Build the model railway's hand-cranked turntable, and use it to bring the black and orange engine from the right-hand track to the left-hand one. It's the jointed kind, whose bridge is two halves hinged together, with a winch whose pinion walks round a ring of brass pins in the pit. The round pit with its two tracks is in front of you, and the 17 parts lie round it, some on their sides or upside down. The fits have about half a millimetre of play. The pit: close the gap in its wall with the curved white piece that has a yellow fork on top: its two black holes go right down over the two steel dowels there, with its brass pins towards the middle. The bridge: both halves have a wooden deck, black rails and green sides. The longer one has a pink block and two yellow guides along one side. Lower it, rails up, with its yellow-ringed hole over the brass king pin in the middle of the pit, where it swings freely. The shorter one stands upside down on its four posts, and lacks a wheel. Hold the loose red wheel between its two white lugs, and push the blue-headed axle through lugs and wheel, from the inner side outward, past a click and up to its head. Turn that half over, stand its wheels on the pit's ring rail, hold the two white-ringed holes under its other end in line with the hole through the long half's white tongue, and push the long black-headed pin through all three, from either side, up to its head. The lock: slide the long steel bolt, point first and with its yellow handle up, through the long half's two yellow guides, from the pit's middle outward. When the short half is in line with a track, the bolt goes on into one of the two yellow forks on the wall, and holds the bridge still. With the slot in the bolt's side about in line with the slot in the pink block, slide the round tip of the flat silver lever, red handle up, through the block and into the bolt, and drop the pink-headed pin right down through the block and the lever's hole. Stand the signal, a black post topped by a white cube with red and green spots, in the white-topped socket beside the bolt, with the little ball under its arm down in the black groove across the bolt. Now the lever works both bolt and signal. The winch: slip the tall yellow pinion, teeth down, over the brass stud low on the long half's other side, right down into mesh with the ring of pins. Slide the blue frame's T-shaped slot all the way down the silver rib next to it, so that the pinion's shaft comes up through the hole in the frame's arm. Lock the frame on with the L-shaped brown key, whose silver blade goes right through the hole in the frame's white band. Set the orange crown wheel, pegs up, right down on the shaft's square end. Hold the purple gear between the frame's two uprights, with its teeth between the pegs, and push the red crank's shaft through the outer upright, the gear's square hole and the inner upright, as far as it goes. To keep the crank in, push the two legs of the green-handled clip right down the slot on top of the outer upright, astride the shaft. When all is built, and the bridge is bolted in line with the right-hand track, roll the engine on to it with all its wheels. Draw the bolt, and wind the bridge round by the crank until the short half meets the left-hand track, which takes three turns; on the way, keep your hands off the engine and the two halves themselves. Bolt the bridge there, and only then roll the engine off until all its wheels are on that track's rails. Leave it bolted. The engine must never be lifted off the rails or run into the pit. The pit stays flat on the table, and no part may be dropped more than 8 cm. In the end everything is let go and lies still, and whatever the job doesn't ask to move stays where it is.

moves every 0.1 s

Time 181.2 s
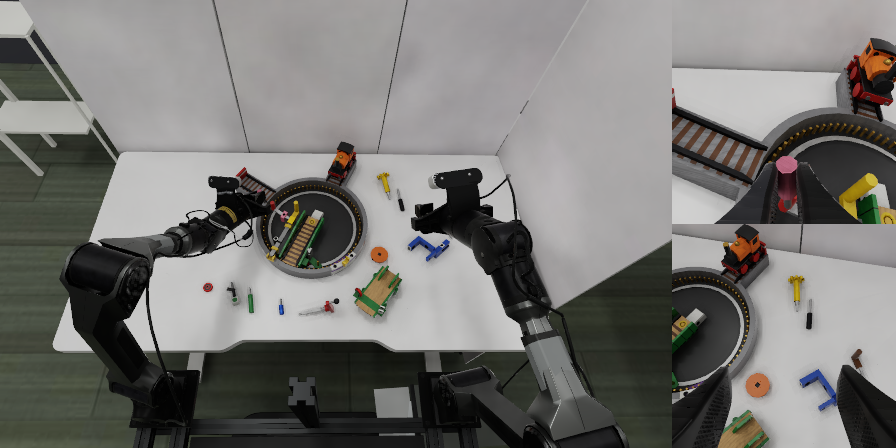C560 R548659354485566573598501519059 L455708393542546578590471468010

L526497495517520511491
L526500493517520510491
L527502492517520510491
L523506492514517508491
L519508493511513506491
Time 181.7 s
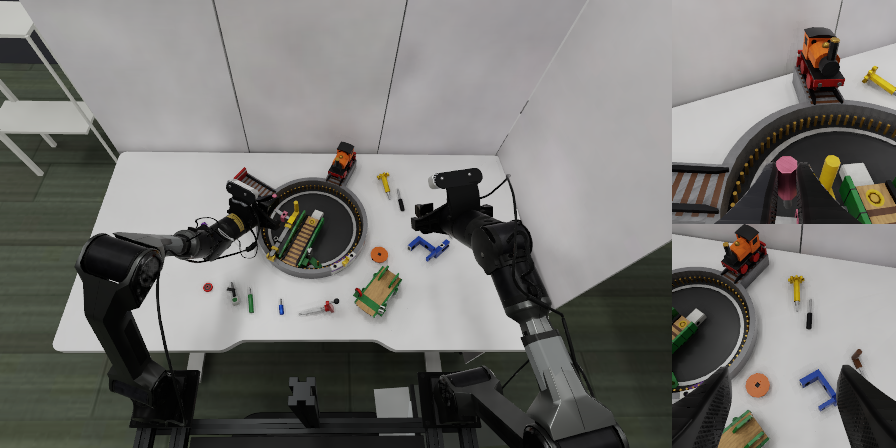C560 R548659354485566573598501519059 L464710391556537574582492443010

L515509495508510504491
L512507496506508502491
L508503497504506501491
L506502498503504500491
L504503499
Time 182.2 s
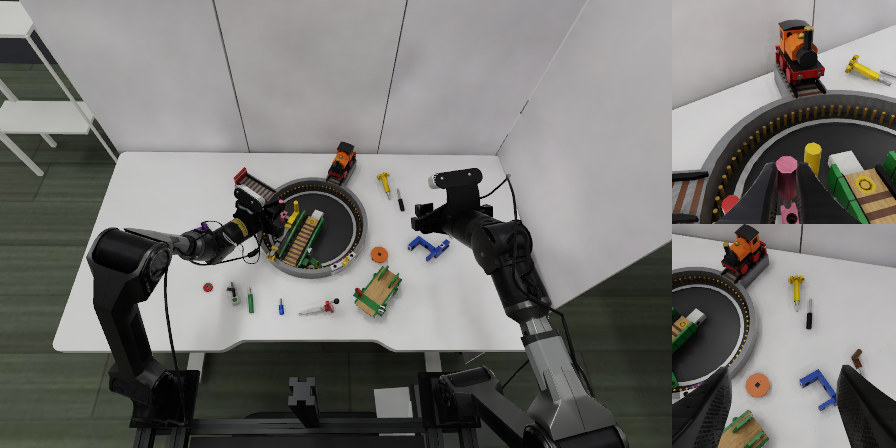C560 R548659354485566573598501519059 L467714389560536571577498436010

L502505499
L502506499
L501505499
L501503500
hold
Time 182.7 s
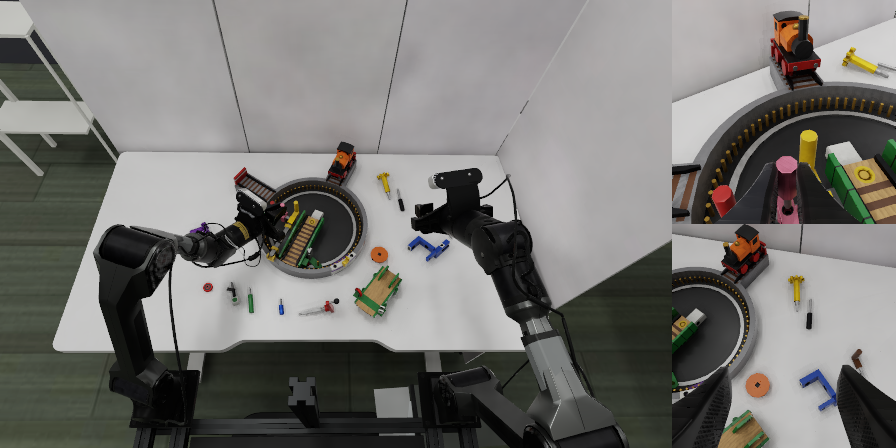C560 R548659354485566573598501519059 L468716389561536571576498435010

L500498501
L500497501
L500497501
L500498501
hold
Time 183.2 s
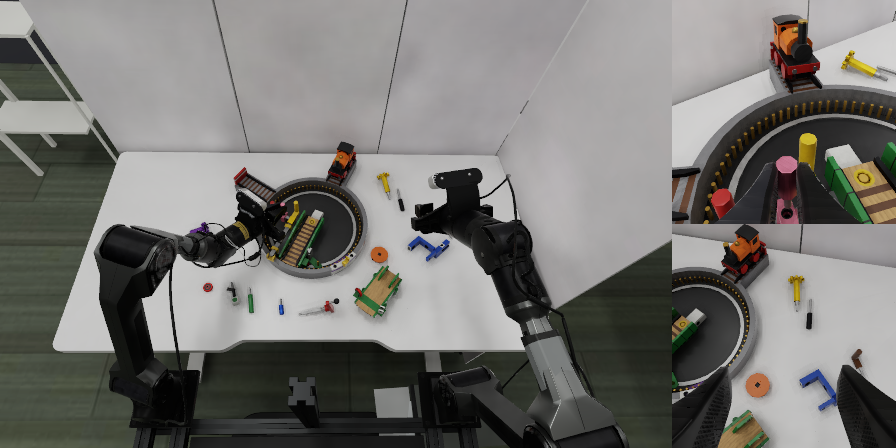C560 R548659354485566573598501519059 L468716389562534571576498435010

hold
hold
L499502500
L498504500
L498504500
L499503500
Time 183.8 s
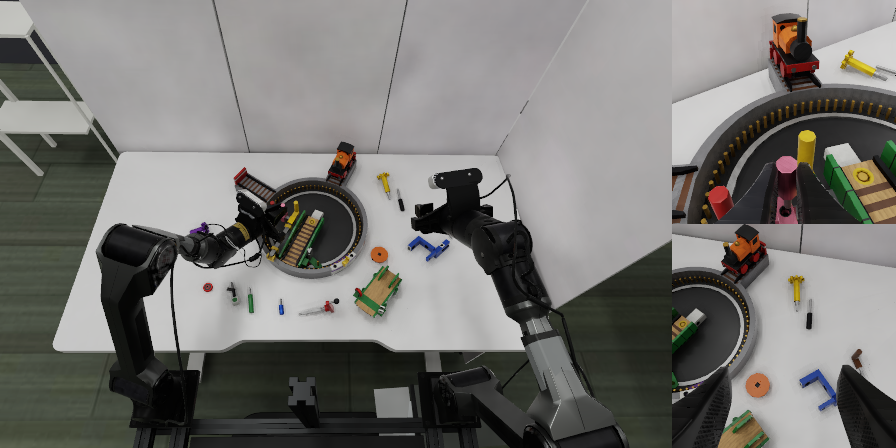C560 R548659354485566573598501519059 L468717389562534571576498435010

hold
hold
L499501500
hold
hold
L500501500
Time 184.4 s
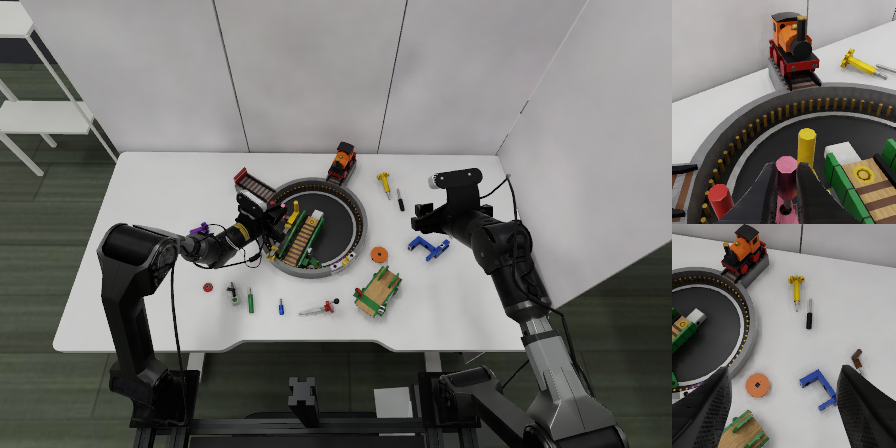C560 R548659354485566573598501519059 L468717389562534571576498435010

hold
L500501500
L500502500
L500503500
L500504500
L500504500
L500503500
hold
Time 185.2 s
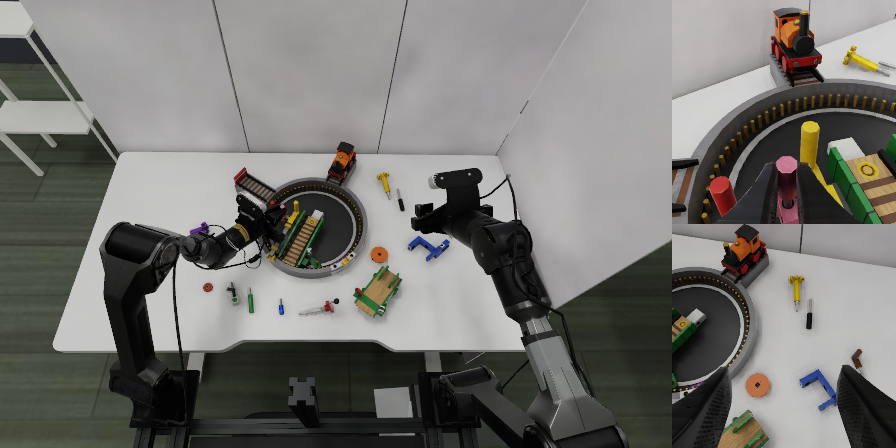C560 R548659354485566573598501519059 L467719389562534571576498435010

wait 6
L500500501
L500501501
L500502501
L500502501
L500502501
L501502501
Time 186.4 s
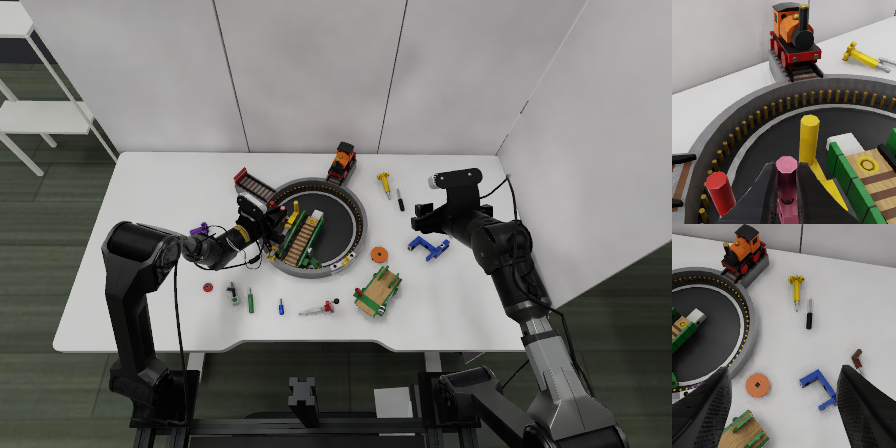C560 R548659354485566573598501519059 L467720389562535571576498435010

hold
hold
L500498501
L500498501
L500498501
L500498501
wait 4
L500501500
L500503499
L500505499
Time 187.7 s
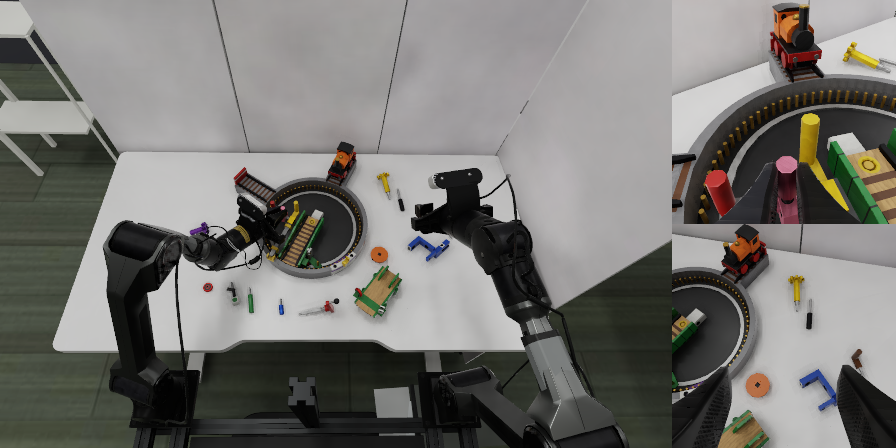C560 R548659354485566573598501519059 L468720389562534571576498435010

L500507499
L500507499
L500506499
L499504499
L499503499
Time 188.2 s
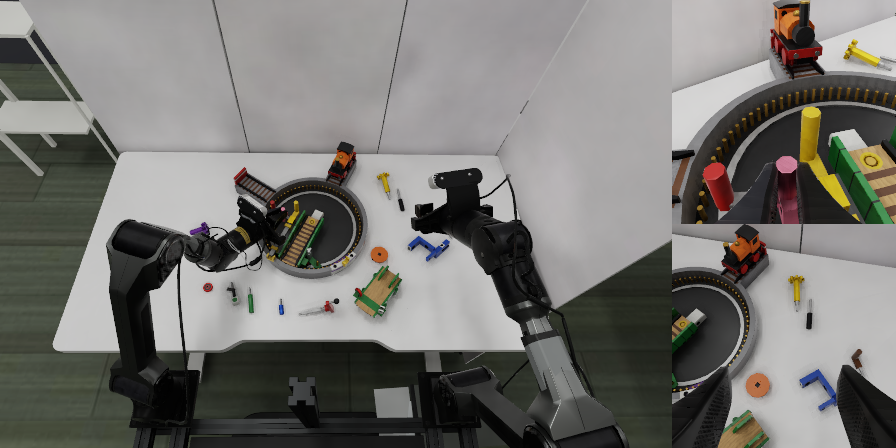C560 R548659354485566573598501519059 L467722389562534571576498435010

L499503499
L500503499
L500503499
L500502499
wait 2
L499501500499500500514
L499501500499500500514
L500501500499500500511
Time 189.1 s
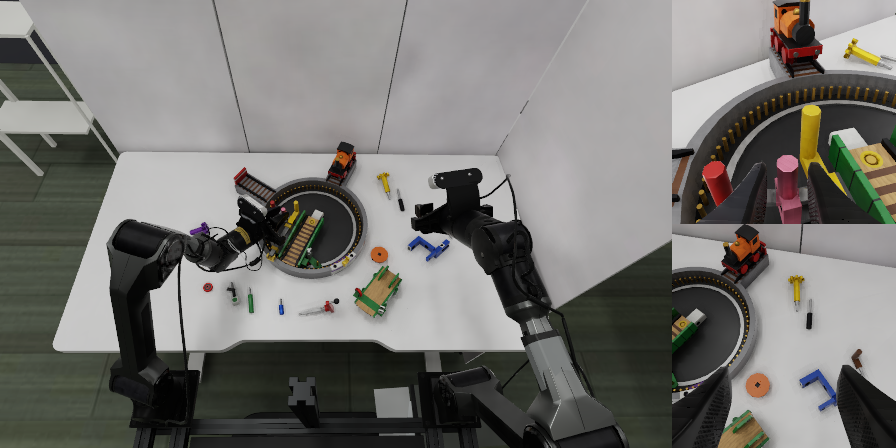C560 R548659354485566573598501519059 L467722389562534571576498435022

hold
hold
hold
hold
hold
hold
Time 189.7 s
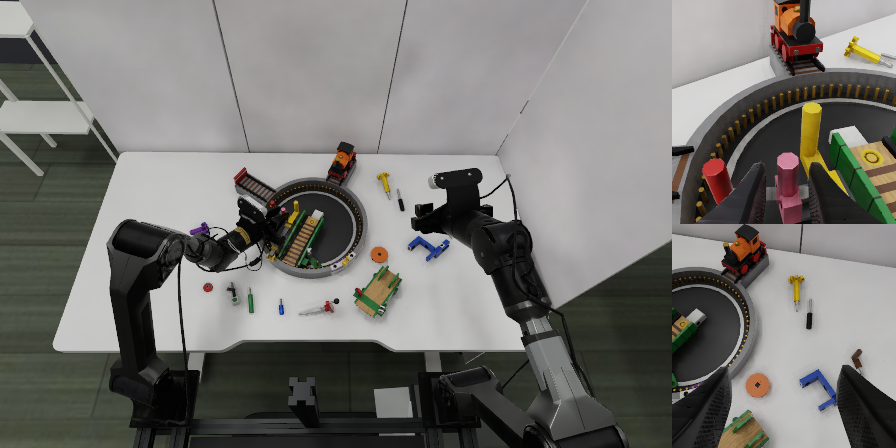C560 R548659354485566573598501519059 L467722389561535571576498435023

hold
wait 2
L495492493
L489484487
L486480476501502506500
L484478470502504511500
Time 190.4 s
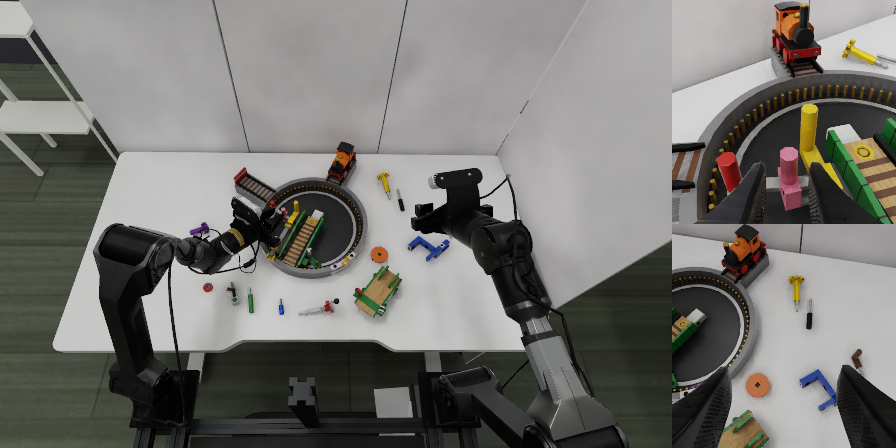C560 R548659354485566573598501519059 L464718385561536571576499435023

L489488469502507517511
L494497472503509521511
L496503475503510523506
L498505475503511524500
L498504474504512524500
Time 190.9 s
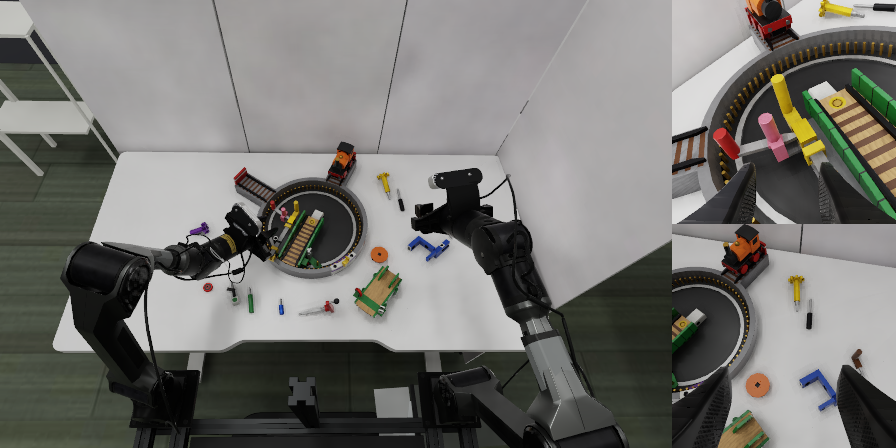C560 R548659354485566573598501519059 L461717375557550565565522427033

L498504474504512523500
L497505474504513523500
L497505475503513523500
L496505475503514523500
L495505475503514522500
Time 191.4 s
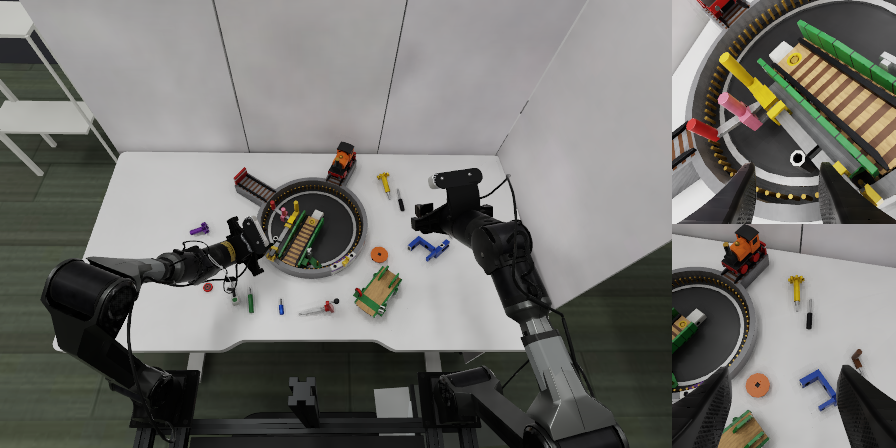C560 R548659354485566573598501519059 L459719366550564558541542419033

L494505475503514522500
L494505475503514522500
L494505476503515522500
L493505476503515522500
L492505477503515521500
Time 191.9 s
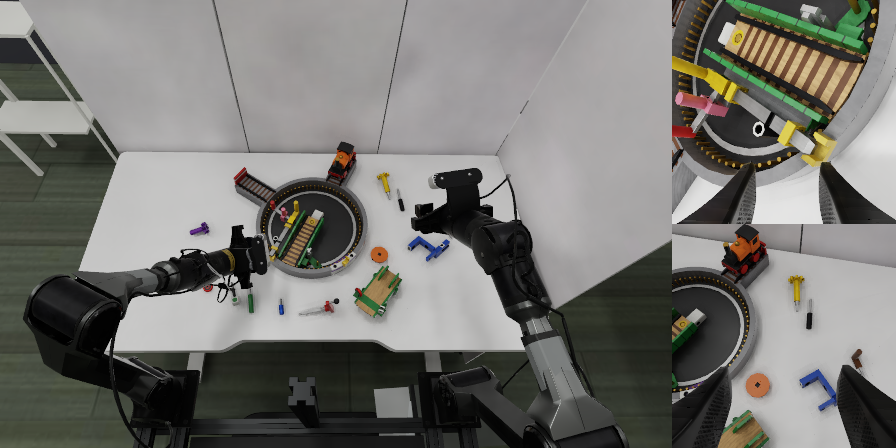C560 R548659354485566573598501519059 L455720358540575553510553416033

L492505477502516521500
L491505477501515521500
L491505477501515521500
L490505478502516521500
L489505478501517521500
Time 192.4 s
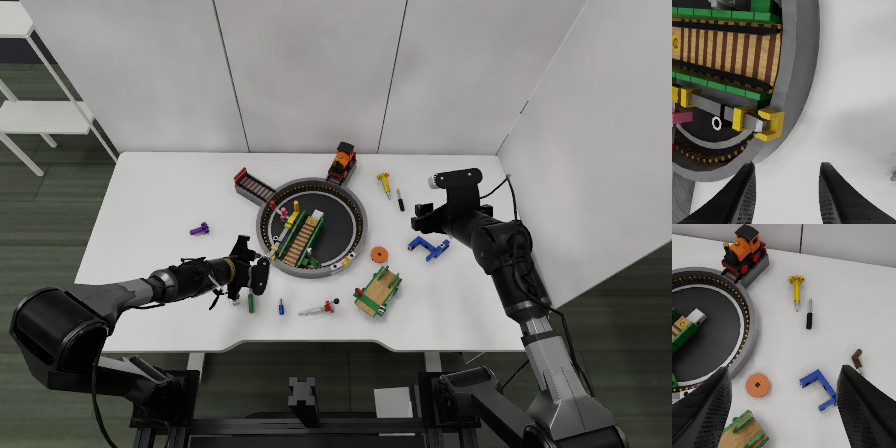C560 R548659354485566573598501519059 L452722350528583547478554419033

L489505479501517521500
L489505479500517521500
L489505479500516519500
L488505479499516519500
L488505479499517520500
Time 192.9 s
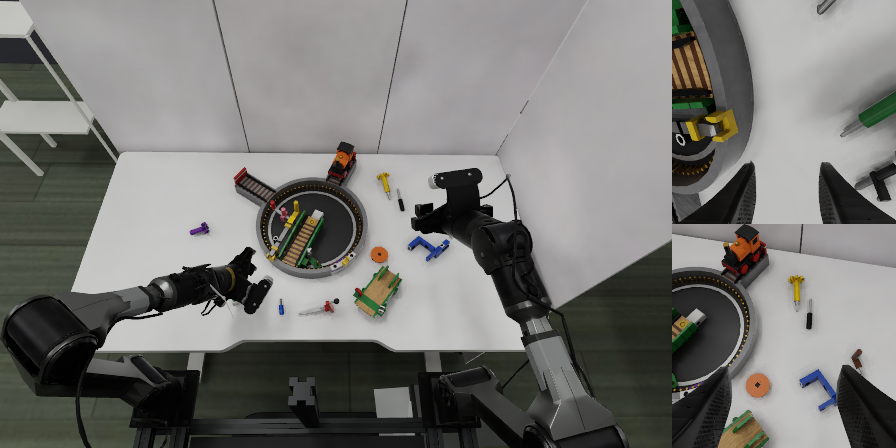C560 R548659354485566573598501519059 L447723344516589543446544428033

L488505480499517520500
L487505481499517520500
L487504482499517520500
L487504482499518520500
L487504482498518521500
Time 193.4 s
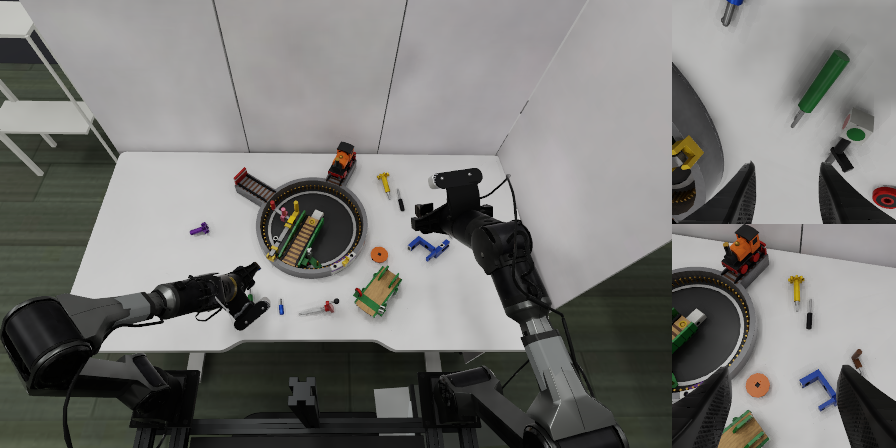C560 R548659354485566573598501519059 L444724337502591540422527443033

L486504483498518521500
L486504484498518521500
L486506486497517520500
L487508488497515519500
L488509490497512516500
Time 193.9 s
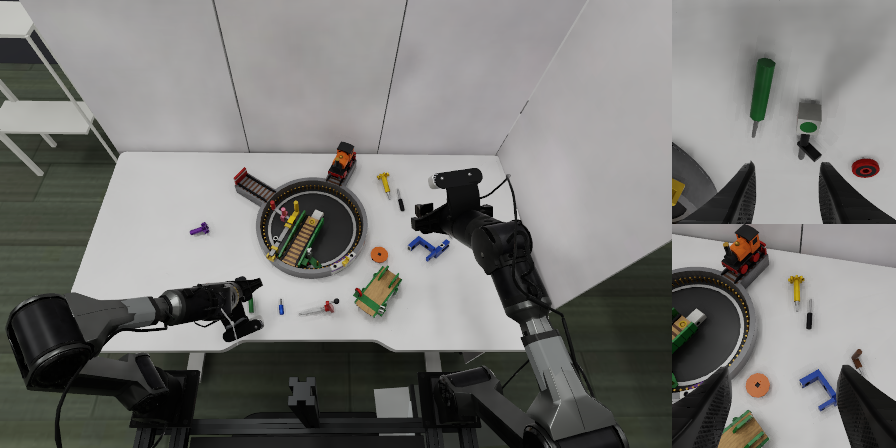C560 R548659354485566573598501519059 L440725333489591540408506461033

L491510493498508511500
L492511496498505507500
L493512497499503504500
L495512497499502503500
L496511498
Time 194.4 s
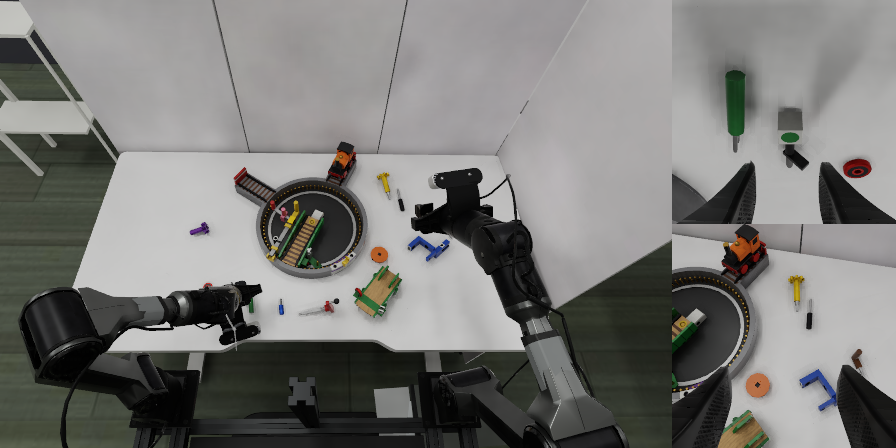C560 R548659354485566573598501519059 L438728333485590540406499466033

L497508498
L497506497
L497505497
L497504496
L497504496
L497504496
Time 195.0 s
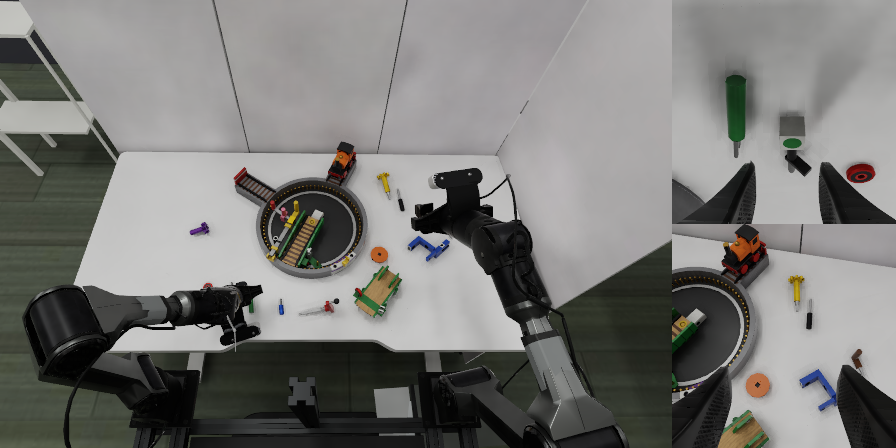C560 R548659354485566573598501519059 L438729333485591540406499467033

L497503497
L499502499
hold
hold
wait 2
L499506502
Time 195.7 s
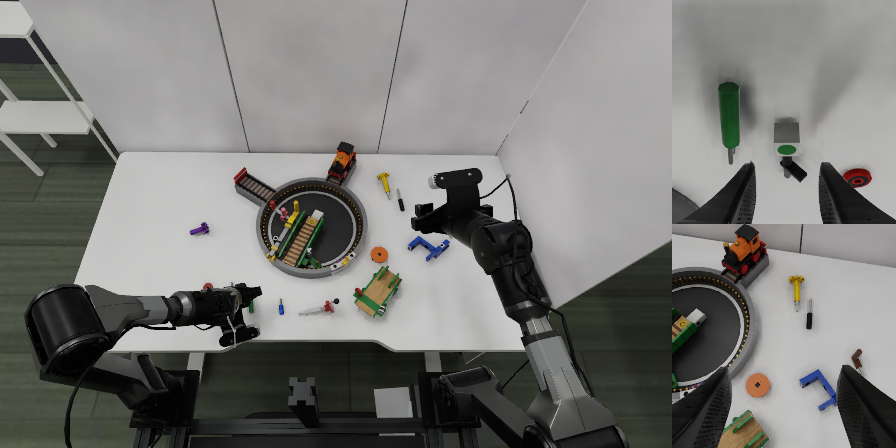C560 R548659354485566573598501519059 L438730332484591539406498467033

L499510503
L499512503
L499508502
L499507502
L499507502
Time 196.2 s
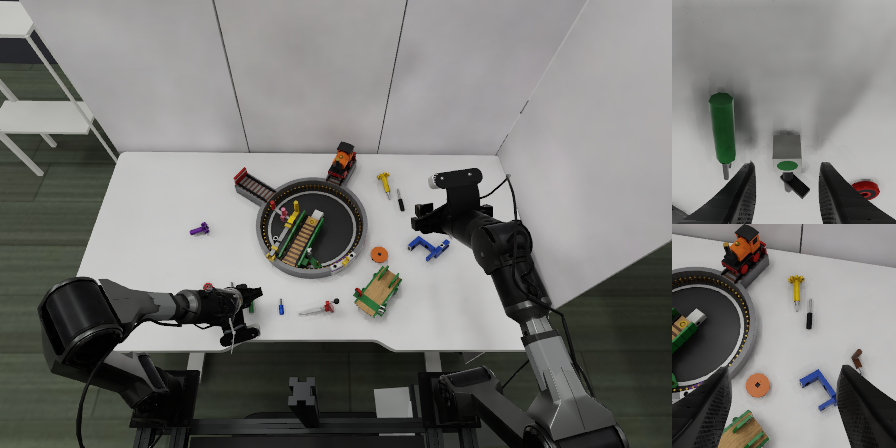C560 R548659354485566573598501519059 L437733333485591539405498468033

L499508502
L499509502
L499507502
L499506501
L499503501
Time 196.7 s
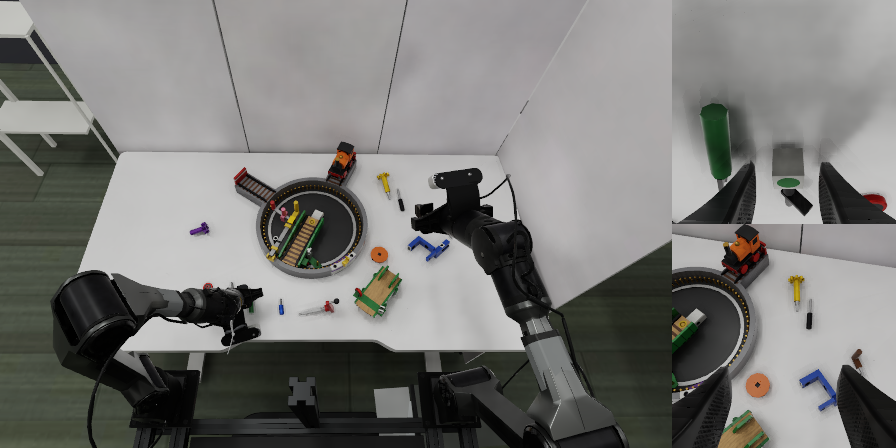C560 R548659354485566573598501519059 L437736334485591539405498468033

hold
hold
hold
hold
L499500499500500500467
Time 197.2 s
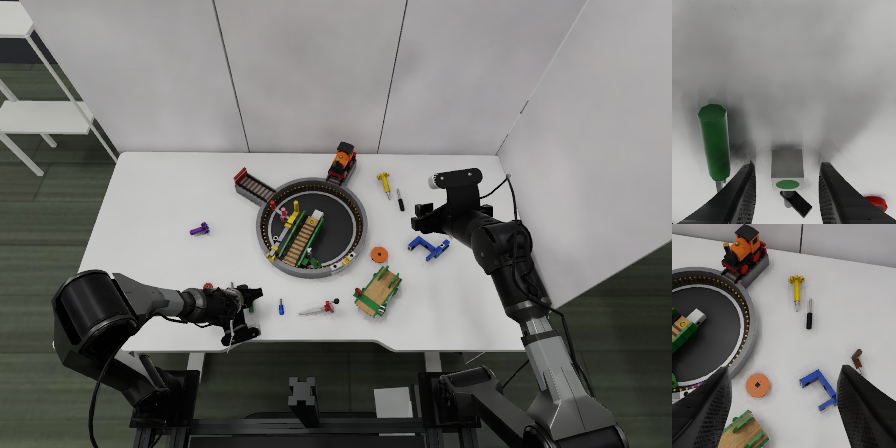C560 R548659354485566573598501519059 L437737334485591539405498467027

L500500499500500500467
L500500500500500500481
L500500500500500500486
L500500500500500500486
L500500500500500500486
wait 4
L500489500
L500478500
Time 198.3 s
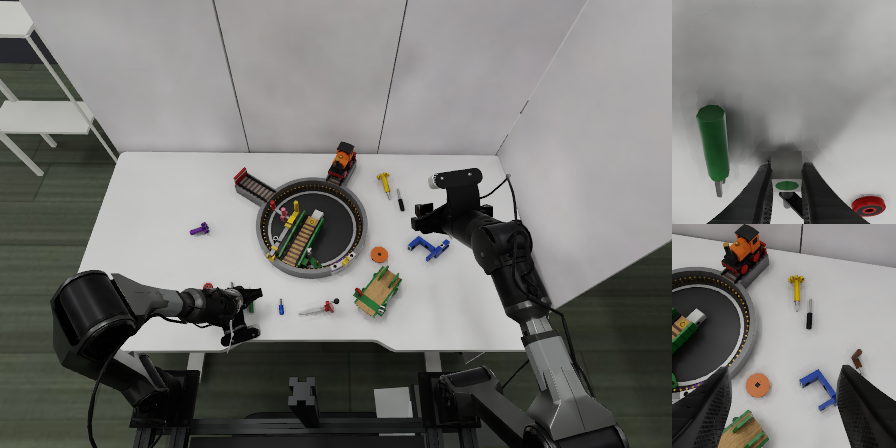C560 R548659354485566573598501519059 L437736334485591539405498468015

L503473501501495494490
L506474503501489488490
L508480504501485484490
L510483504501484482490
L513486505501484481490
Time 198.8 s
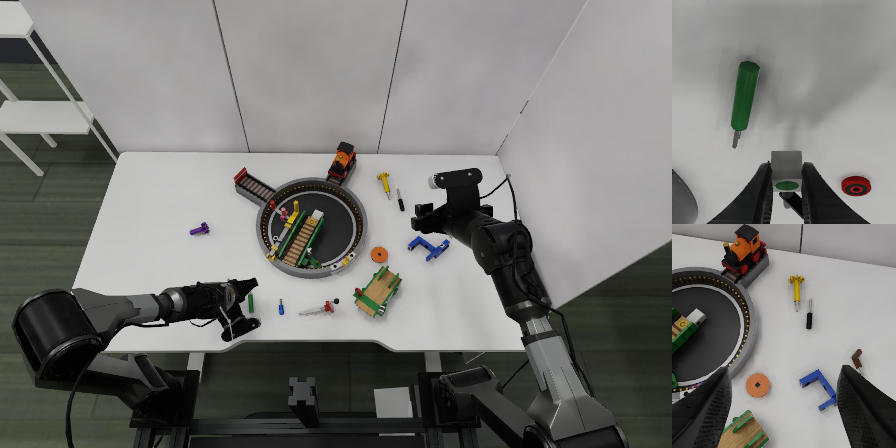C560 R548659354485566573598501519059 L438729334492593537412511454015

L516487506501483479490
L516487507500482479490
L517486507500482479490
L517486508500482479490
L518486508500483479490
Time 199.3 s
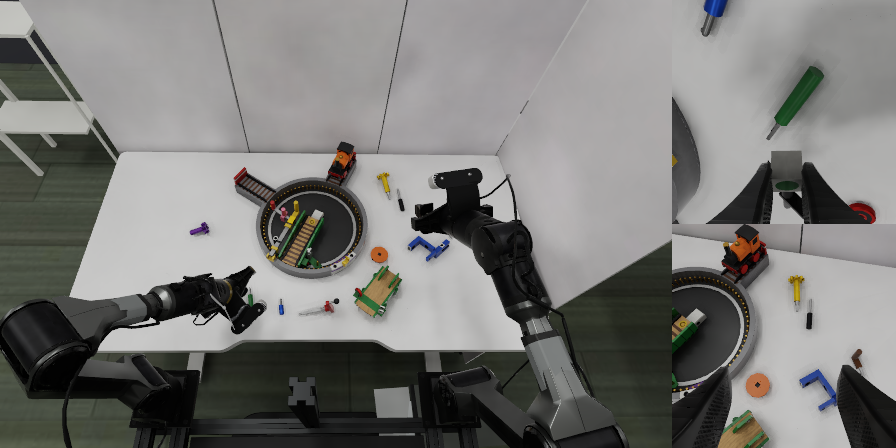C560 R548659354485566573598501519059 L443726335506593535430529434015

L518486510501482478490
L518485510501482478490
L518485511501482478490
L517485511500482479490
L517486511500482479490
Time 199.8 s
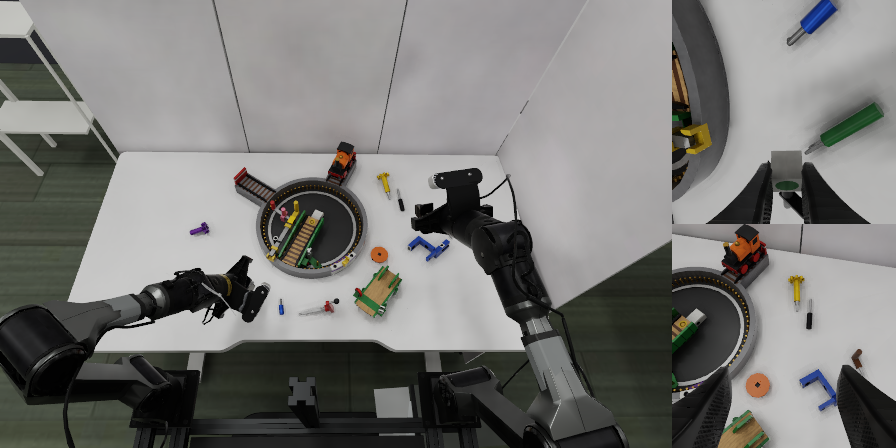C560 R548659354485566573598501519059 L448723337521590537457543420015

L517486512500482479490
L517485513500481479490
L516485513500481479490
L515486514499481479490
L515486515499481480490
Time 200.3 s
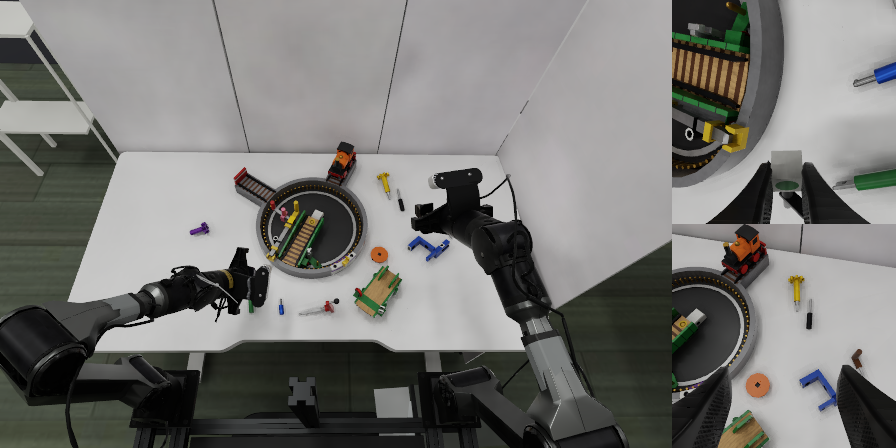C560 R548659354485566573598501519059 L455720341534584542490548413015

L514487515499481480490
L514488516499481481490
L513487518500481480490
L513487519500480480490
L512487520500480481490
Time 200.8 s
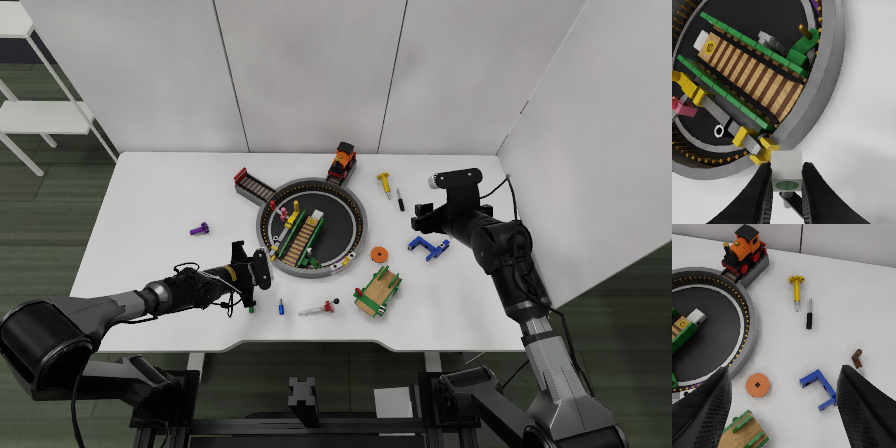C560 R548659354485566573598501519059 L459717346540576550523544413015

L512487520500480481490
L512487521501480481490
L511485522501480482490
L510485523502479482490
L509484523502479482490
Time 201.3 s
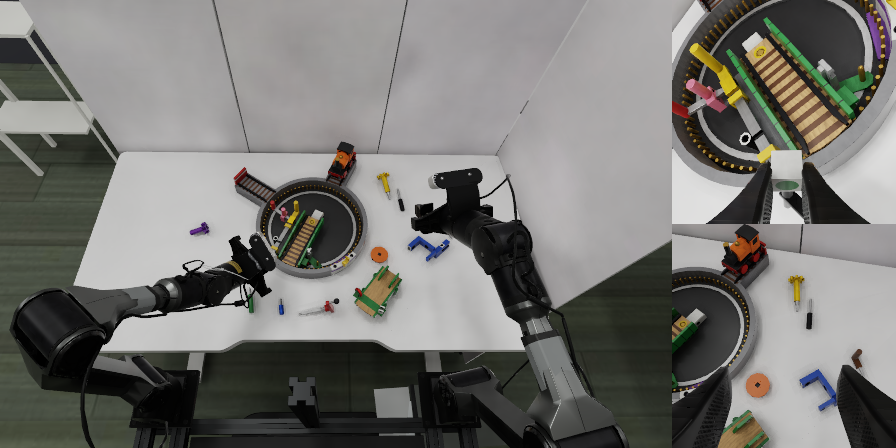C560 R548659354485566573598501519059 L462715353541568560554535424015

L508485523502479483490
L507484523502478483490
L506485522503478483490
L504485522503478483490
L502486521503477484490
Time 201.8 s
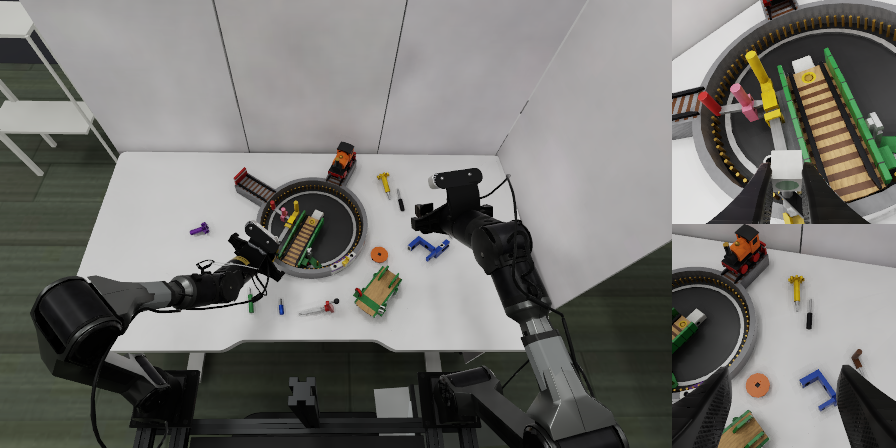C560 R548659354485566573598501519059 L464712361535560572579522443015

L502486521503477485490
L500487520503477485490
L499489519503477486490
L498490518503477486490
L498491517503476487490
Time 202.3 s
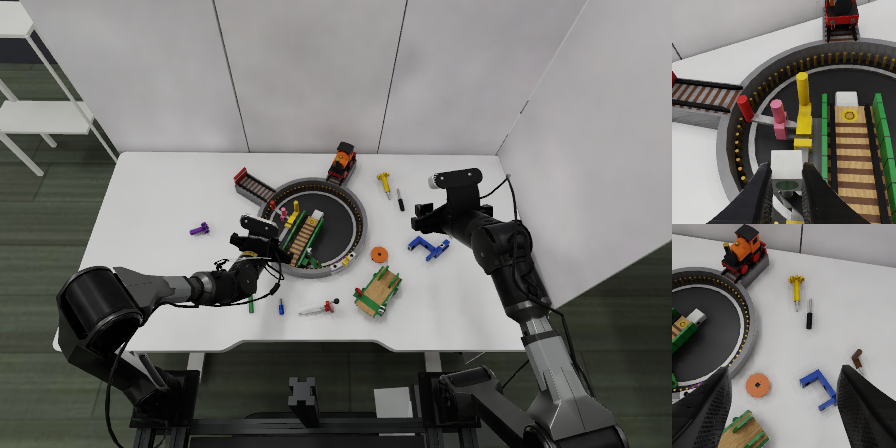C560 R548659354485566573598501519059 L464710368520554582595508471015

L497496515502477489490
L497499512502480490490
L497500508501485493490
L500500505501491495490
L501501503502495497490
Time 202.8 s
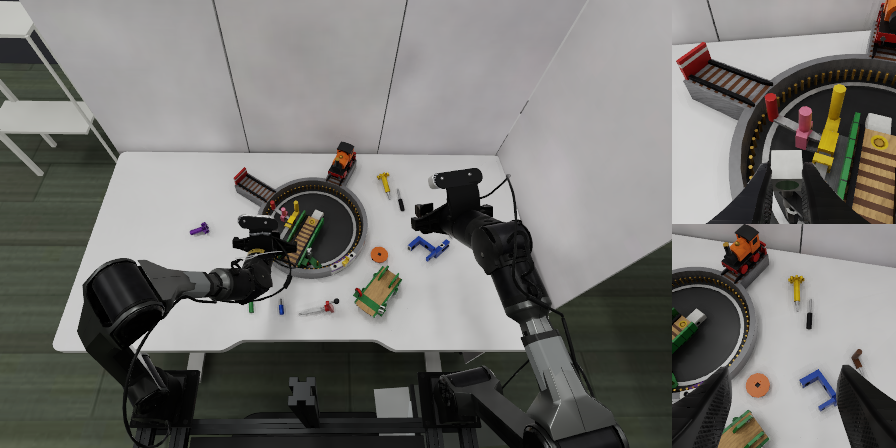C560 R548659354485566573598501519059 L462712372507552585600500492015

L502502503502498498490
L503503502502499498490
L503501502
L503499502
L502497502
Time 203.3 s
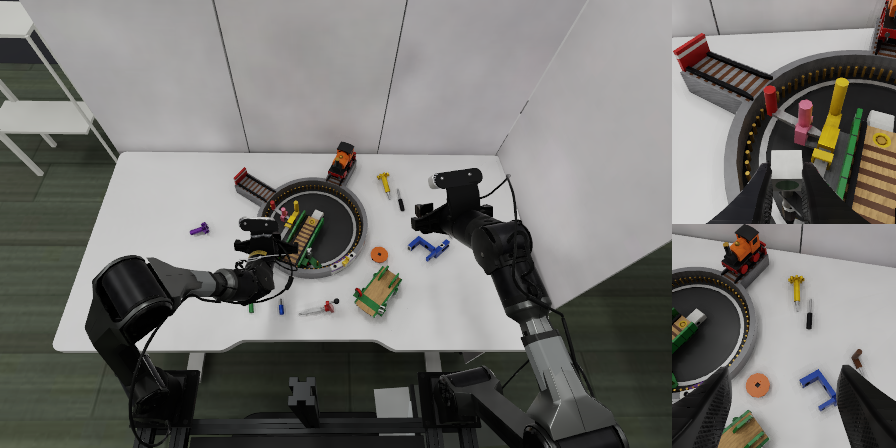C560 R548659354485566573598501519059 L462714372506552585600498494015

L501496502
L501495501
L501495501
L501496501
L502497501
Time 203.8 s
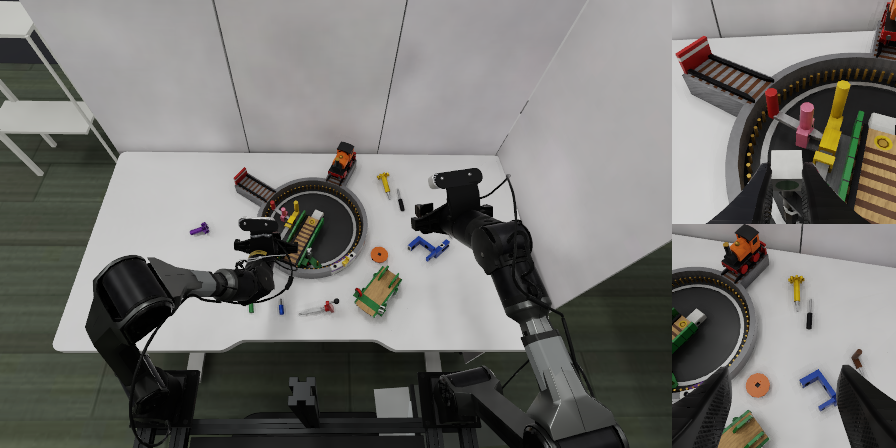C560 R548659354485566573598501519059 L462713372506551586600499494015

L502497500
L501498500
L501498500
L501498501
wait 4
L501500500
L502503500
L502503500
L501503500
L500504500
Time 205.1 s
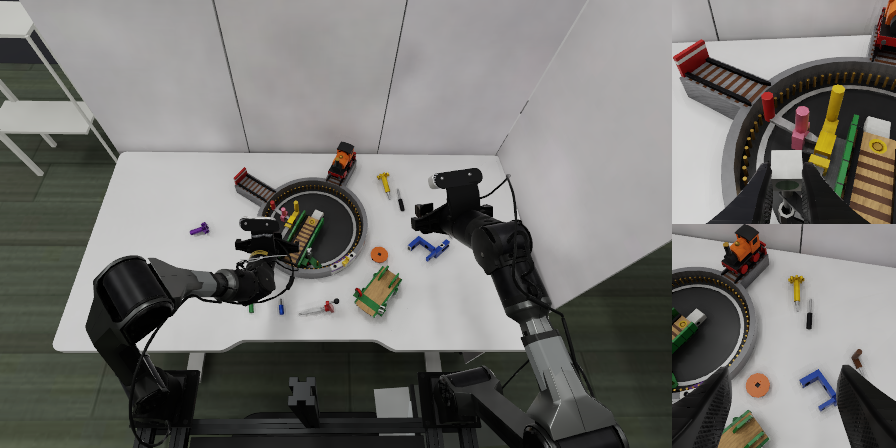C560 R548659354485566573598501519059 L463713372507551586600498494015

L500504500
L500505500
L500505500
L500504500
L500502500
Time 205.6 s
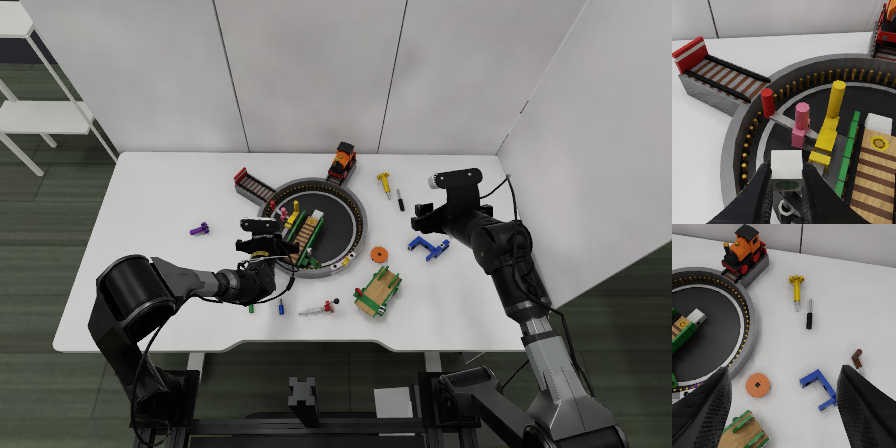C560 R548659354485566573598501519059 L463714372506551586600498494015

L500501500
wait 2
L500501500
L500503500
L500504500
L499505500
L499505500
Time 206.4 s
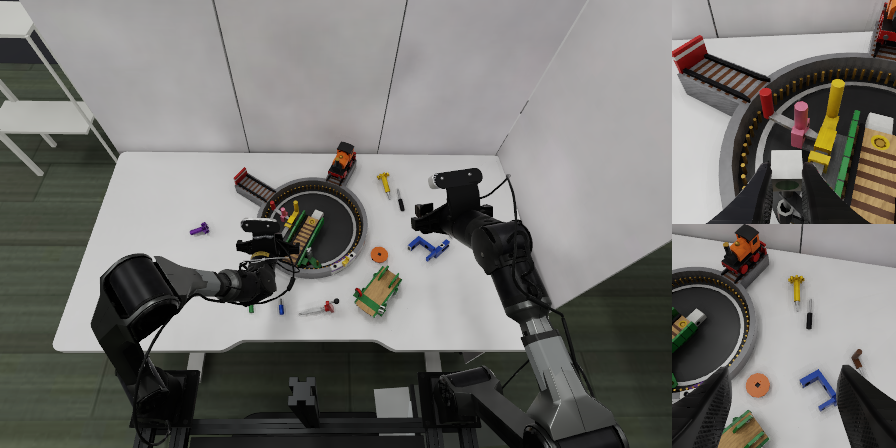C560 R548659354485566573598501519059 L463715373506550586600498494015

L499504499
L498504499
L498504498
L498504498
L498505498
L498504498
L498504498
L498504498
L498504498
L498504499
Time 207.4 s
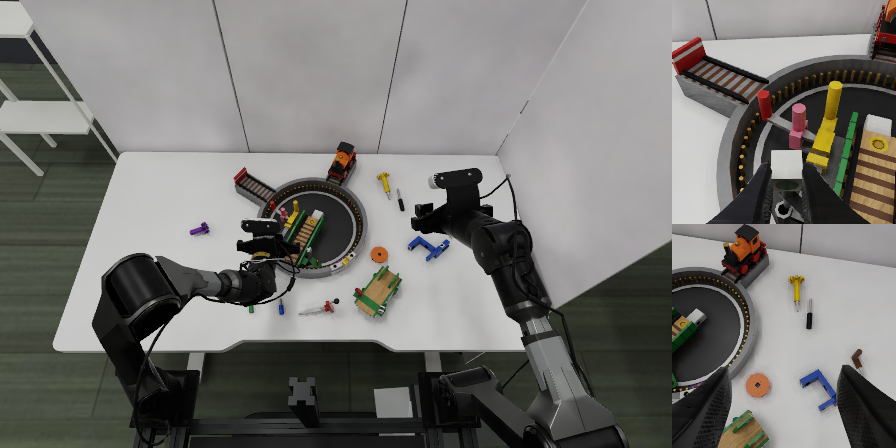C560 R548659354485566573598501519059 L463715373507550587600498493015

L498503499
L499503499
L499503498
L499503498
L499503499
L499503499
L500502499
L500502499
L500502499
L501502499
L501502499
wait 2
L500498499
L500495499
L499493500
L498491500499499500490
L500488502
L499486503
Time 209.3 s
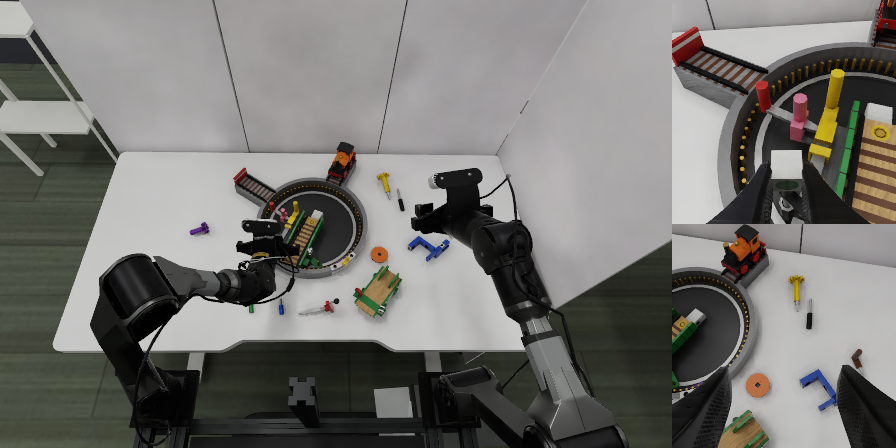C560 R548659354485566573598501519059 L463716372507553584600499493015

L499487503
L498487503503499499490
L499487504503499499490
L499487503503499499490
L499488503503499499490
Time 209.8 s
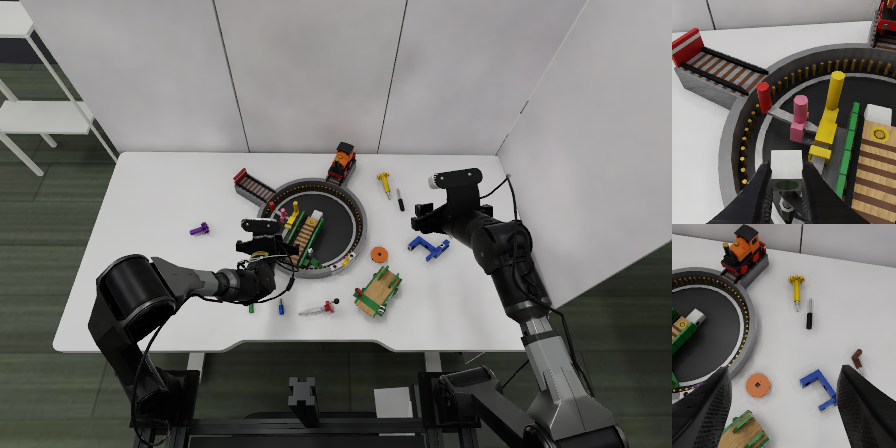C560 R548659354485566573598501519059 L463715372507554584600499493015

L499490503503499499490
L500493503
L501494504
L501494504
L501495503
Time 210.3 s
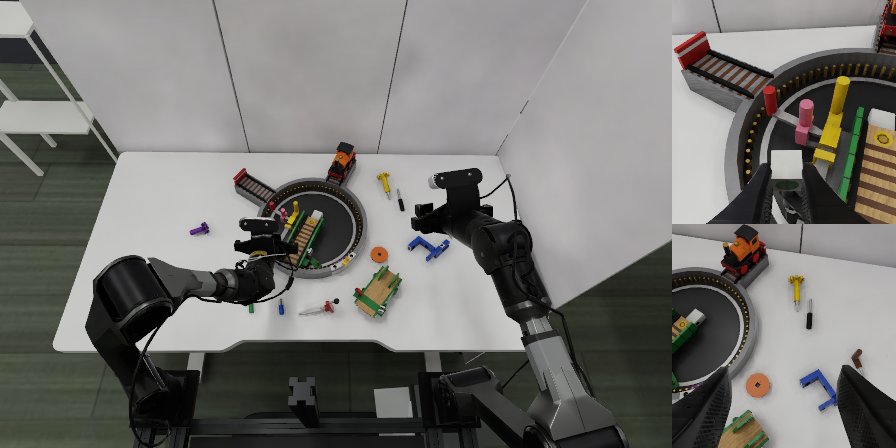C560 R548659354485566573598501519059 L462714372506553585600499494015

L502496503
L502497502
L502498501
L502498501
L501499501
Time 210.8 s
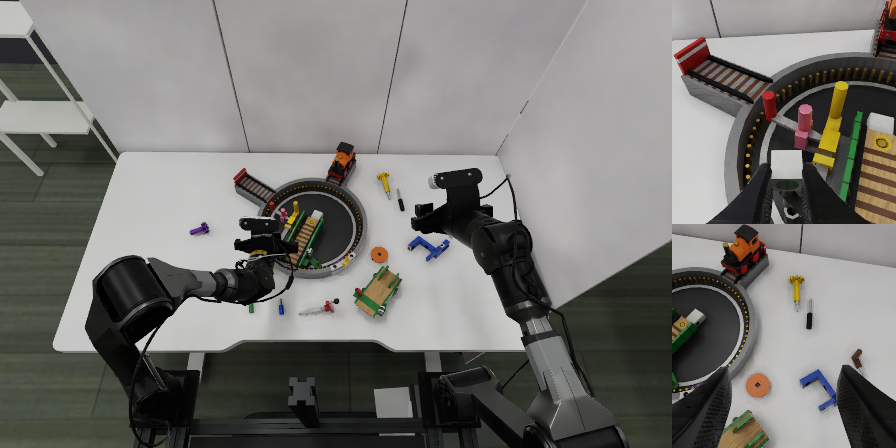C560 R548659354485566573598501519059 L463713372506552585600499494015

hold
hold
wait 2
L501501499
L501502497500499500490
L501502497
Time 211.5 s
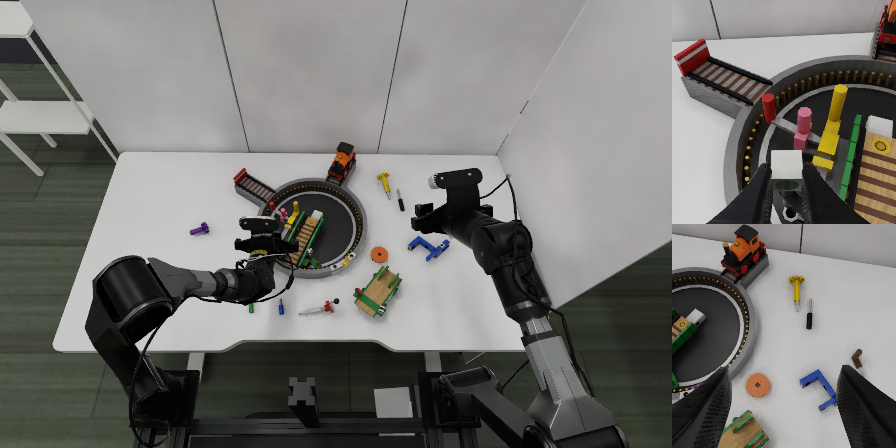C560 R548659354485566573598501519059 L463713372506551586600499494015

L502503496
L501504496
L501505497
L500505497
L500505497
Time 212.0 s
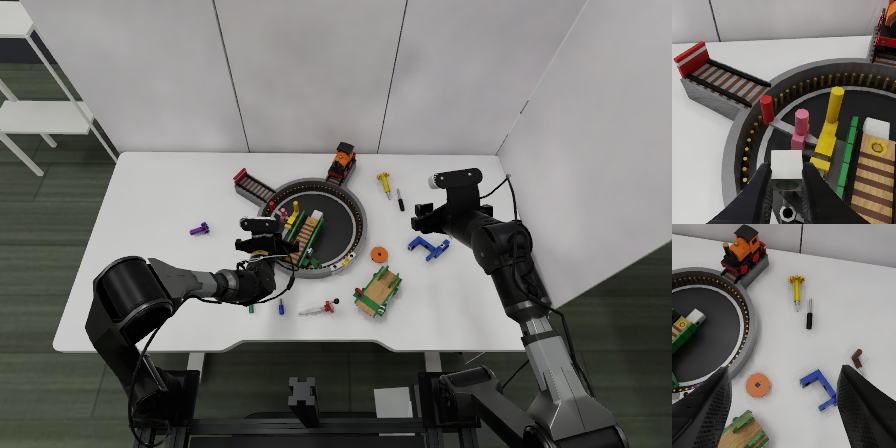C560 R548659354485566573598501519059 L463712372506551586600498494015

L500505497
L500504498
L499503499
L499502499
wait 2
L499502500
L498502500
